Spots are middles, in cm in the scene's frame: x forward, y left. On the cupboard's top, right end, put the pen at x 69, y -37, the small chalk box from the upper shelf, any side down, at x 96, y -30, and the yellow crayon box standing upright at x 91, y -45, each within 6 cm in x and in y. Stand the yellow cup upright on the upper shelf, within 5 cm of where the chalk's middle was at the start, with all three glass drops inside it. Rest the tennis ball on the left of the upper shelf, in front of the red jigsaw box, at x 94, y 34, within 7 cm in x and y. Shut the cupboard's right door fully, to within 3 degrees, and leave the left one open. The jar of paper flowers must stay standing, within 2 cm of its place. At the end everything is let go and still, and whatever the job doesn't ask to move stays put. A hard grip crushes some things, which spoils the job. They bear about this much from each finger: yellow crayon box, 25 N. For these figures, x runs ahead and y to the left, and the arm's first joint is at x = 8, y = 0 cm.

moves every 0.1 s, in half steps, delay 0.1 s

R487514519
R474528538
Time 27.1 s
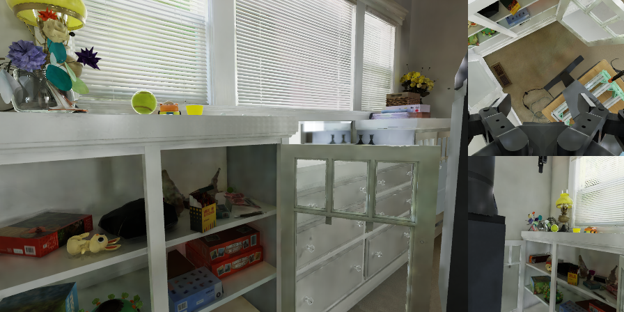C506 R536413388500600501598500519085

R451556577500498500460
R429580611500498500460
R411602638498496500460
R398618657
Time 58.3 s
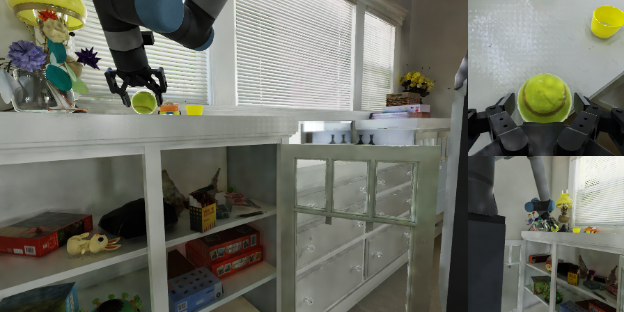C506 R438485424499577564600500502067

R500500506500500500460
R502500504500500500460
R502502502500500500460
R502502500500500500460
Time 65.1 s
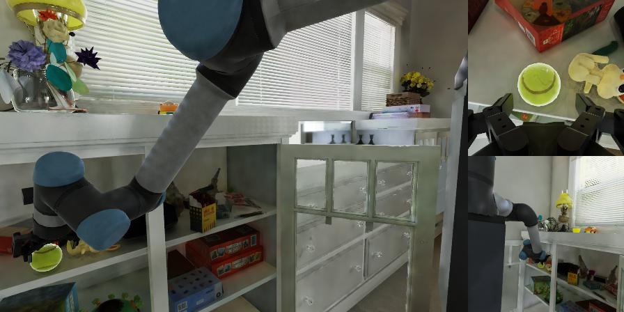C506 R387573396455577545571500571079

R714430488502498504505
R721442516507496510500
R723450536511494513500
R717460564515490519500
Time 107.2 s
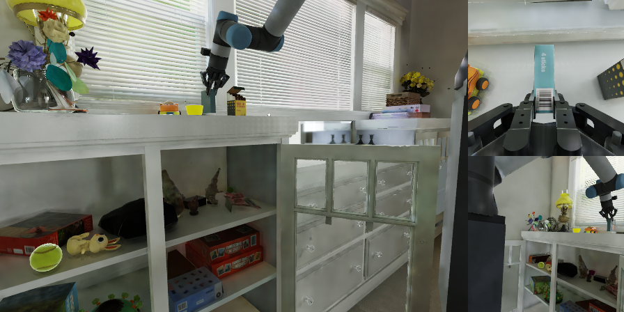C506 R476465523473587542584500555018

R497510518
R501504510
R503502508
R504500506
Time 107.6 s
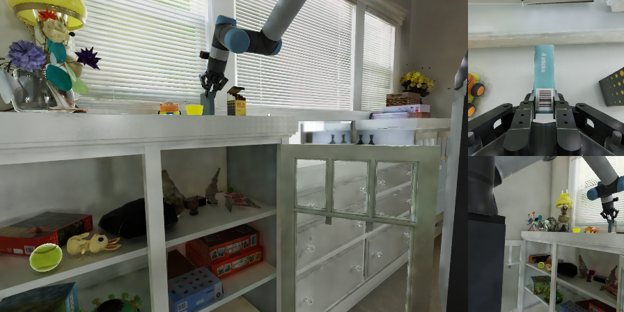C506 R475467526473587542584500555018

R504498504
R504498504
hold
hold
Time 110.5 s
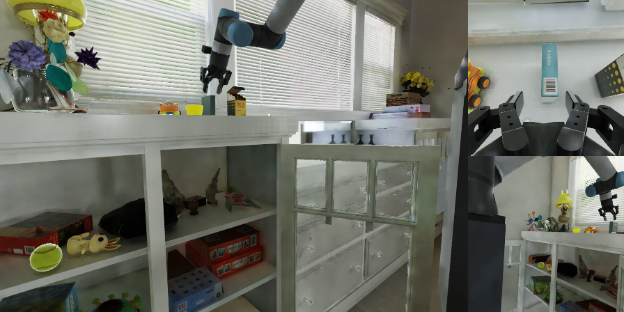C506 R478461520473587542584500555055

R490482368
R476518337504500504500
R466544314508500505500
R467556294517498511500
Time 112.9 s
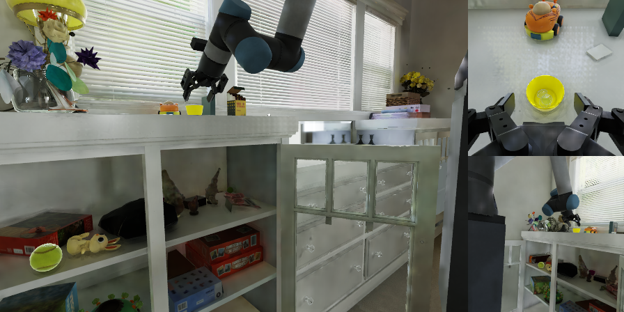C506 R469479458457567560581500558076

R478534535
R486520525
R493510516500502500460
R497504512500502500460
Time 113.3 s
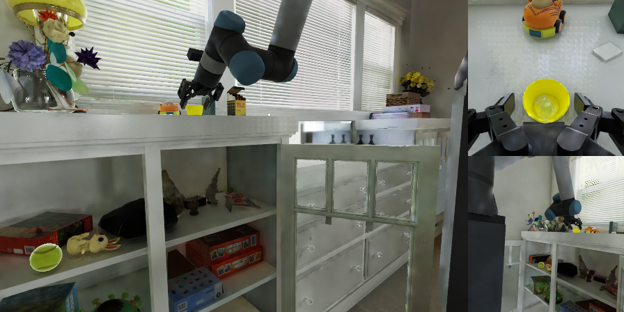C506 R466484462457567560581500558076

R499502508500502500460
R500500506
R502500502500500500460
R504500500500500500460
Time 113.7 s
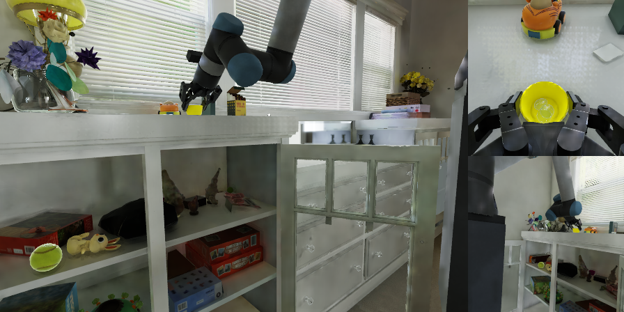C506 R465484463457567561582500558055

R504500498500500500460
R502500498500500500460
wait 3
R502476496
R502452496
R515438477
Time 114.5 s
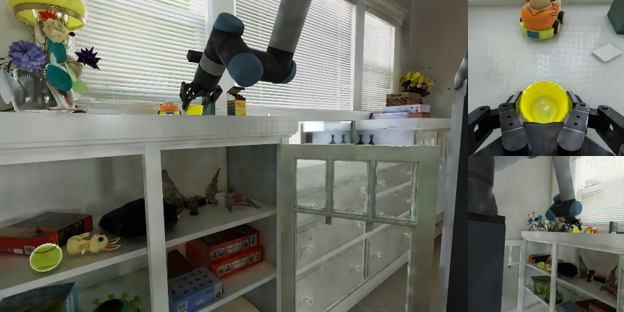C506 R466484463457567561582500557055

R527428458
R555436420
R579444387
R597452360
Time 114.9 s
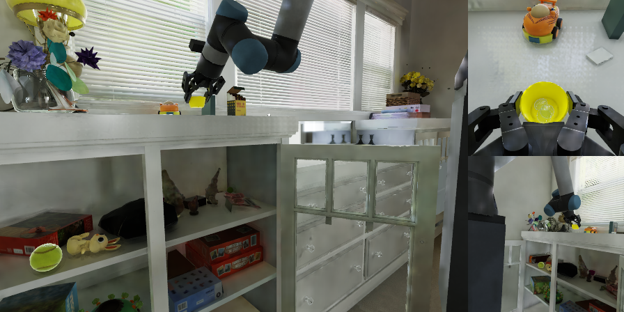C506 R469477459457567561582500557055

R608458341
R612486341
R614512346500502500490
R597564388500504500490
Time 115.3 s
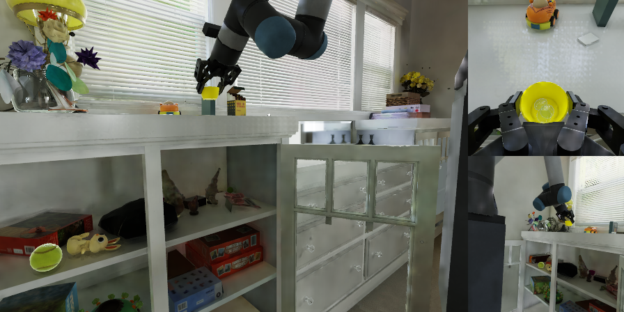C506 R482473441458567561582500557055

R578608429500506500490
R553652477502508502490
R535684512502510502490
R524708537502510502490
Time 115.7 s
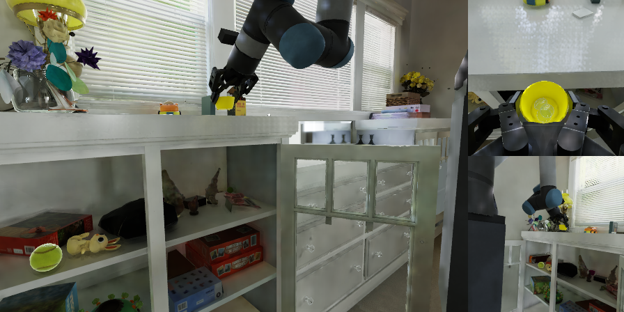C506 R492485431459567561583500555055

R517722551500512500490
R514730559500512500490
R514736563500512500490
R512738565500512500490
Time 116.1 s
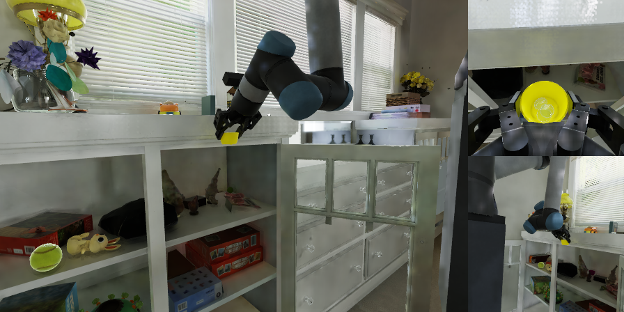C506 R494511437462567563586500552055

R512740565502512500490
R509736572502512500490
R505734578502512502490
R491716603502512502490
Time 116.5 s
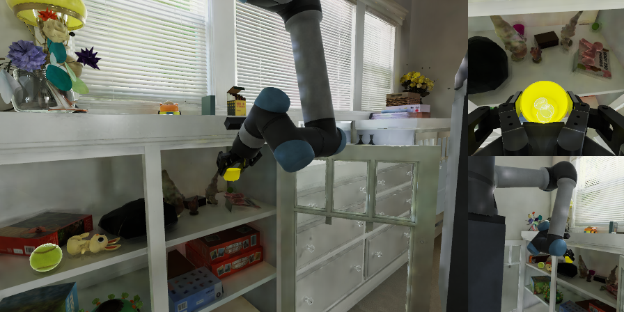C506 R496539445465568565588500547055

R478702626500510502490
R458666657500508500490
R441636680
R432600689
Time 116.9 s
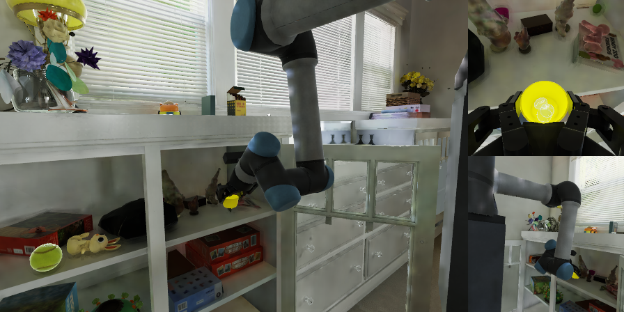C506 R493563459468567567590500543055

R426574689
R431552671
R437540650
R451528617
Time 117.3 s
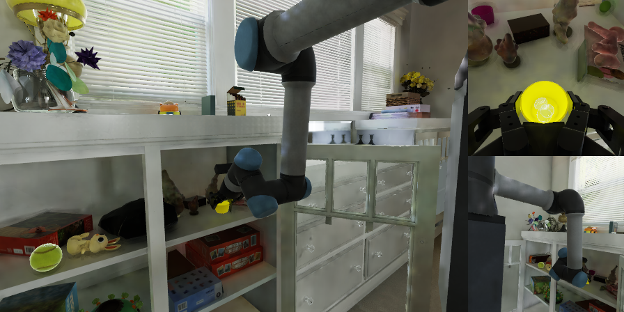C506 R485574481469567567591500543055

R462520591
R474514560
R484508535
R491504519
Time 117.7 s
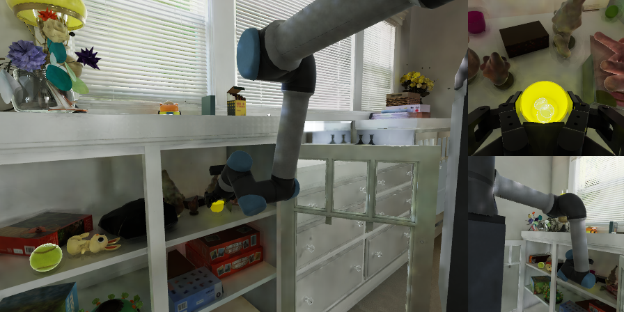C506 R480577493469567567591500542055

R495502508
R496502504
R496502502
hold
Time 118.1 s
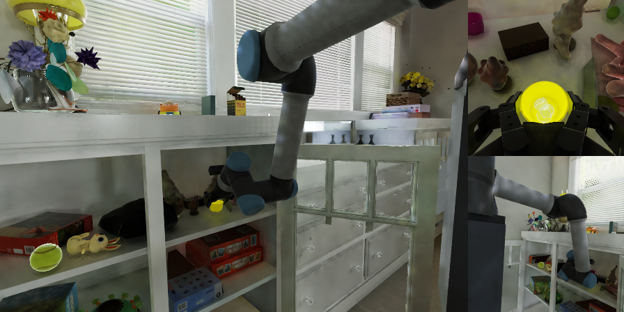C506 R480577494469567567591500542055

R498512500
R498520500
R500528500
R500530498
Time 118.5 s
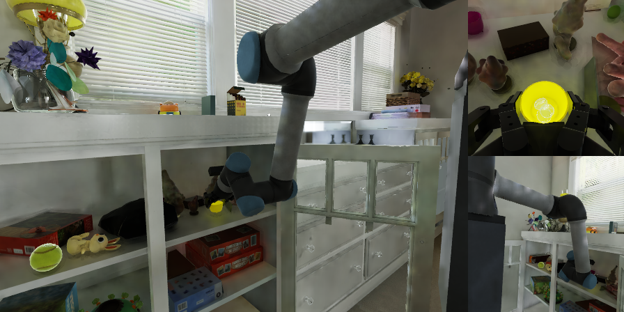C506 R479578495469567567591500542055

R500524498500500500517
R500516498500500500517
R500510498500500500517
R500506500500500500517
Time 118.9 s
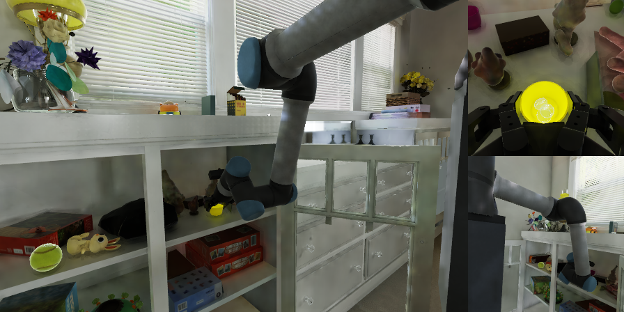C506 R479581495469567567590500543055

R500502500500500500517
hold
hold
hold
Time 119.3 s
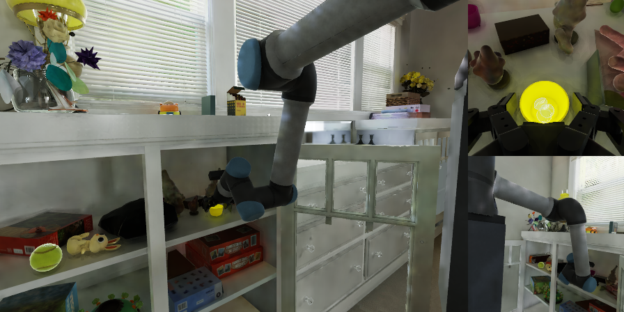C506 R479582495469567567590500543072

R507482482
R516466465
R544440433
R570420407
R611418389
